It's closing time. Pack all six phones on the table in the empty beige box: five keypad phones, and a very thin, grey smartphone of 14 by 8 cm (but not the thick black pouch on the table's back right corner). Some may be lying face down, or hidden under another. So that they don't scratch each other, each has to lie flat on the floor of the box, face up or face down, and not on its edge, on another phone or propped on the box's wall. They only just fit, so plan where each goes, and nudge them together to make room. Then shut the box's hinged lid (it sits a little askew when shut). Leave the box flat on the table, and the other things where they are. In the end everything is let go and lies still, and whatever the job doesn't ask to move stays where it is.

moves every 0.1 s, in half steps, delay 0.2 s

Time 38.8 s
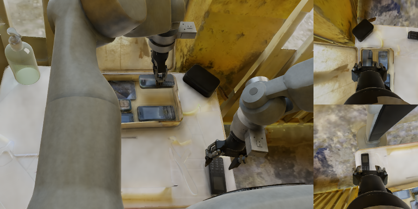C557 R584703328499599485400500504071e640558339 L537701400512599503517501401051e490576334

R511504496500496500500
R511504496502494500500
R511504496 Le492510500
R507500497 Le492510500
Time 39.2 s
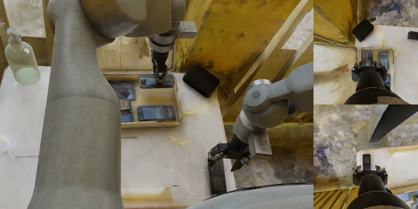C557 R586704327499599486400499501071e641558338 L537701400512599503517501401051e490576334

hold
hold
hold
hold
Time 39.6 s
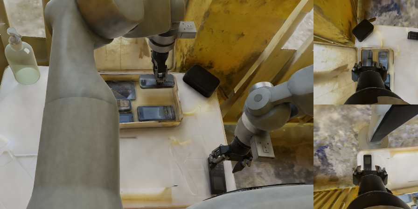C557 R587705327499599486400499500071e642558338 L537701400512599503517500402051e489577334

hold
hold
hold
hold
